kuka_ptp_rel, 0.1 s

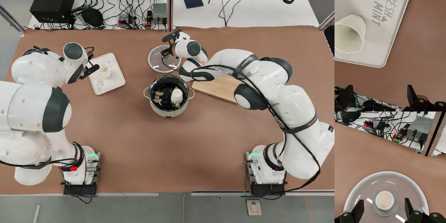R joints 47 52 -11 -84 -14 179 26, 683 28 133, 60 37 -71, 52 -85 0, 70. L joints 81 -25 -87 -150 15 173 115, 544 545 188, 44 37 -82, -65 76 0, 89. Camera -89 25 1037, 35 1 -94, 0 -100 -1

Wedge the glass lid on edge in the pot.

R: PTP_REL {A1 -0.04, A2 0.53, A3 0.02, A4 0.61, A5 0.05, A6 -0.04, A7 0.02}
R: GRIP(69.6)
L: GRIP(88.9)
